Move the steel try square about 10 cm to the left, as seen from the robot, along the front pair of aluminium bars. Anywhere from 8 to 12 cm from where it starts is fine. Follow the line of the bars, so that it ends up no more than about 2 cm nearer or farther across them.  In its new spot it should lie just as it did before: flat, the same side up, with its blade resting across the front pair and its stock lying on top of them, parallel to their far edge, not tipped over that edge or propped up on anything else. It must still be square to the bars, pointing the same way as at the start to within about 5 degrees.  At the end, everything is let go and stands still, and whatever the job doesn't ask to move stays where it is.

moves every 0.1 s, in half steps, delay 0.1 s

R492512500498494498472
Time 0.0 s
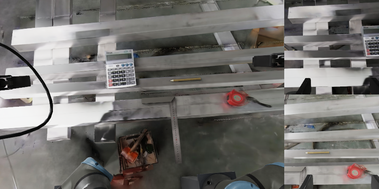C569 R589622320496587550600501506087 L411625307499588547600498505087

R482522501498488496472
R460550500496474492473
R446568501493464488488
R430590502489452485500
R422598502489446483500
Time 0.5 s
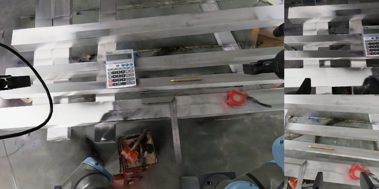C569 R580633320492589545596496526059 L411625307499588547600498505087

R416606502487442483500
R416608500489442483500
R416608502487442481500
R414608500489442481500
R414608502487442481500
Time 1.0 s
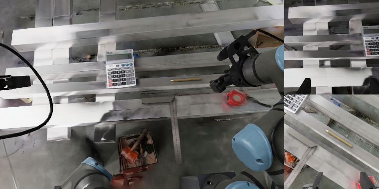C569 R561657321488594531574487566059 L411625307499588547600498505087

R416608500487442483500
R418608502487442481500
R418608500489442481500
R418608500489442481500
R418608500487444483500
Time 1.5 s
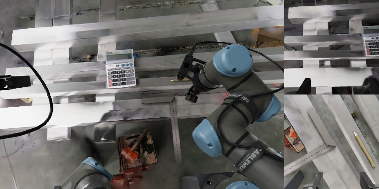C569 R543681321491598518535486593059 L411625307499588547600498505087

R422602500487446483500
R426596500489450485500
R436578501491458486500
R446568503493466488500
R464544504496482494500
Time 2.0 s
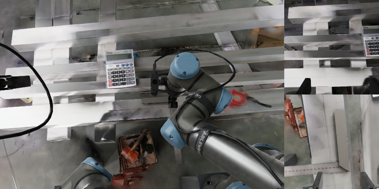C569 R527701321499600507498493600059 L411625307499588547600498505087

R474532501500492498500
R488512501
R494506500
hold
hold
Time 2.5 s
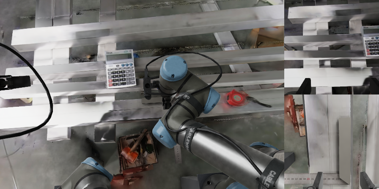C569 R524705321500600507495493600059 L411625307499588547600498505087

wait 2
R496518508
R493534516
R489556523
R491568522
R495570514
R499564510
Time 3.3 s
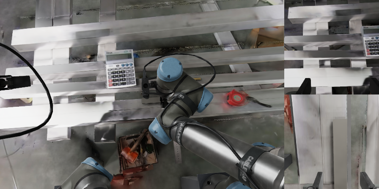C569 R522716326499600507495493600059 L411625307499588547600498505087

R500544502
R500532502
R500514498
R500508498
hold
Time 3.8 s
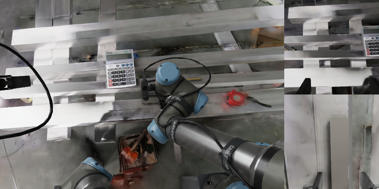C569 R522723326500600507495493600059 L411625307499588547600498505087

hold
hold
R500502498500500500460
R500502498500500500460
R500502500500500500460
R500502500500500500460
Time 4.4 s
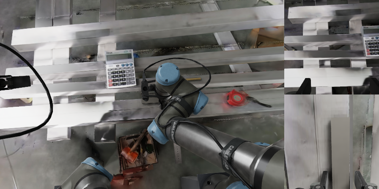C569 R522723326499600507495493600028 L411625307499588547600498505087

R500500500500500500471
R500500500500500500474
R500494500498500500474
R498486498498500500474
R480478497
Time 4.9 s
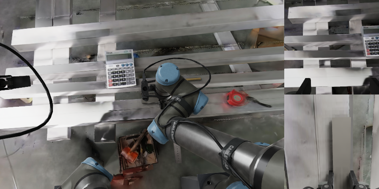C569 R522722326500600506495494600026 L411625307499588547600498505087

R460472498
R434478497
R420486496
R412498495
R412506495
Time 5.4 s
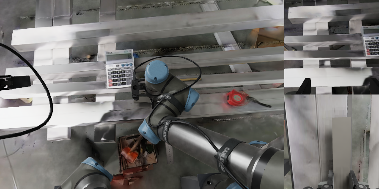C569 R508719325499600506495494600026 L411625307499588547600498505087

R430514496
R446516497
R472516497
R482510499
R494508500
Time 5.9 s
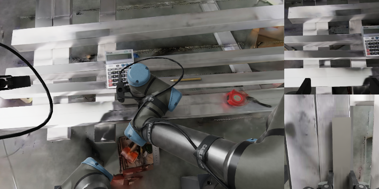C569 R497722324499600506495494600026 L411625307499588547600498505087

R498504500
hold
hold
hold
hold
R500502502502500500534
